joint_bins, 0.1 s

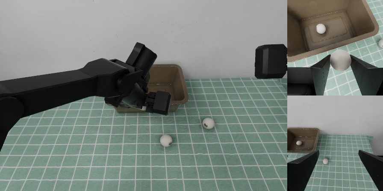R joints 1 70 75 -45 -1 1, 353 -286 306, 76 3 -65, 3 -100 -2, 86. L joints -36 111 85 -34 -5 -17, 397 25 127, 46 -22 -86, -33 -94 7, 37. Camera 25 15 559, 69 2 -73, -1 -100 -3

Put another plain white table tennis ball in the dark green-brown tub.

128 128 128 128 128 128 255 133 151 161 121 133 118 90
